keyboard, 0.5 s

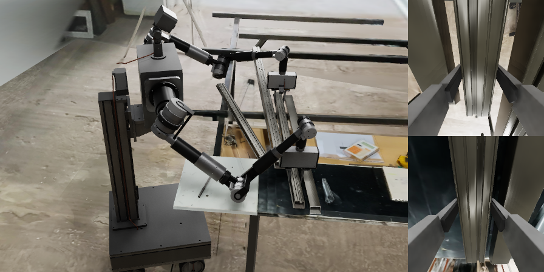R 389 1216 1446, 0 100 0, 100 0 -4, 40. L 419 1219 2137, 0 100 -1, -100 0 4, 40. Base. Camera 1241, 0 56 83, 100 0 0

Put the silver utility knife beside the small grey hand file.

R> a1 f2 z15 L> z15
